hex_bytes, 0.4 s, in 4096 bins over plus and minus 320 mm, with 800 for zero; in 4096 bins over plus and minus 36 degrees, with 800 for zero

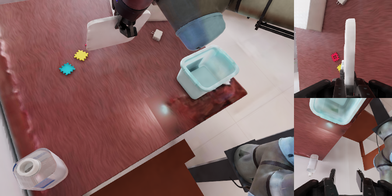R 383 284 444, -38 64 -67, 87 -1 -50, 42. L -21 373 434, -22 88 43, 40 48 -78, 13. Camera 686, 16 88 46, 98 -17 0

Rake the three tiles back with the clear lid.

800800800800800800860B0792267D86AB2ECC4FFF
